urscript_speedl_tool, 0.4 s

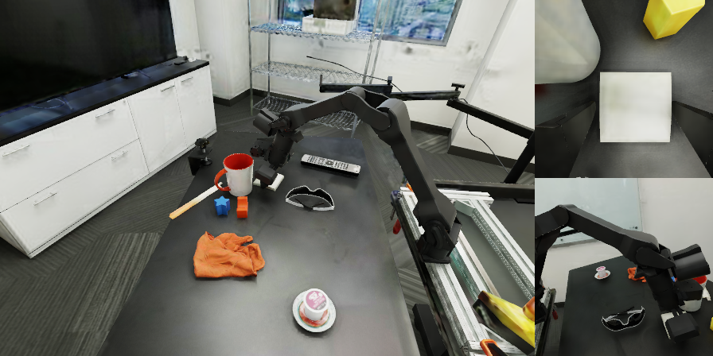R 6 566 739, -27 95 12, 41 0 91, 86. Camera 581, 0 61 79, 100 0 0

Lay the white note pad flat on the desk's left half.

speedl(in_tool([-0.002, -0.003, 0.002, 0.01, -0.01, -0.01]), a=5)
rq_move(59)
